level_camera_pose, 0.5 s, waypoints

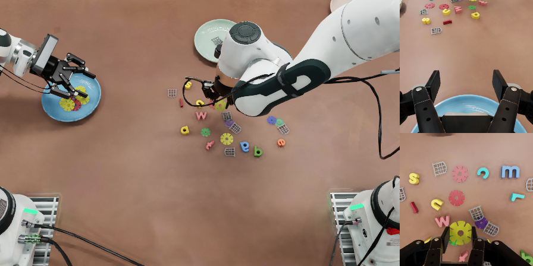R 71 986 556, -9 99 5, 97 10 -23, 38. L -344 970 608, 84 51 -19, -23 0 -97, 70. Camera 1083, 0 91 42, 100 0 0
R518747389491599505597510477038 L414742402584551481477500403070

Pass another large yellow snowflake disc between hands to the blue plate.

R477731398472596506594529480000 L451732402590539482480500402070
